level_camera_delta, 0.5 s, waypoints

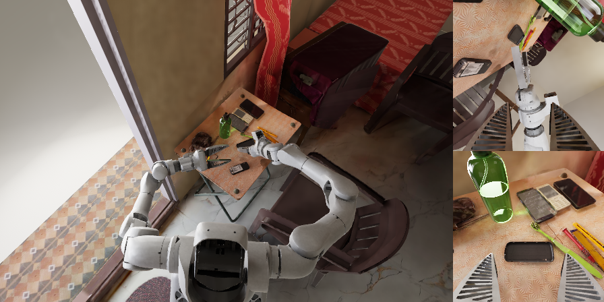R 156 1275 779, -27 77 58, 91 0 42, 118. L 34 1169 664, 95 6 32, -16 -76 63, 68. Camera 1322, 2 86 50, 100 -3 0

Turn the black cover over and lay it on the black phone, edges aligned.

R500500500500500500502 L511500506496500492501
